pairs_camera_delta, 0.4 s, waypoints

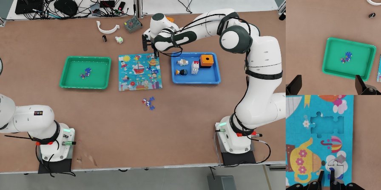R 96 -289 1287, 2 43 90, -7 -90 43, 14. L -505 -440 832, -3 41 91, 99 -12 8, 90. Camera 1076, -1 -41 -91

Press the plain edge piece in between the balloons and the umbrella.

R: position x=-8 y=+67 z=-68 rotation rx=+0.6 ry=-3.0 rz=-5.0 grip=+20
